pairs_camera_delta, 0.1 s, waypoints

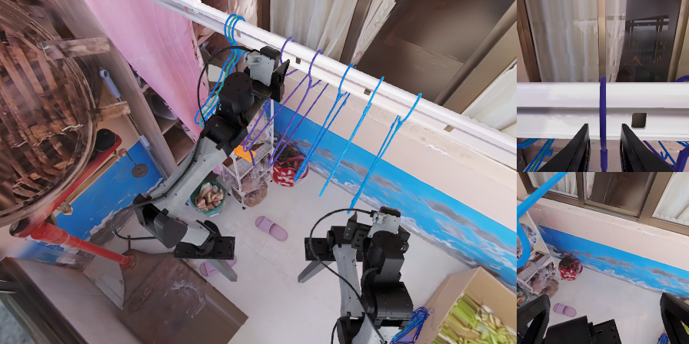R 312 131 737, 31 -53 79, 95 21 -23, 98. L 56 -278 690, 54 -80 28, 84 48 -25, 29. Camera 2034, -2 -45 -89

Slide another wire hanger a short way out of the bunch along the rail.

R: position x=+0 y=+0 z=+0 rotation rx=-0.3 ry=+0.3 rz=+0.0 grip=+1 | L: position x=-7 y=-4 z=-19 rotation rx=+2.2 ry=+1.6 rz=-2.3 grip=+1
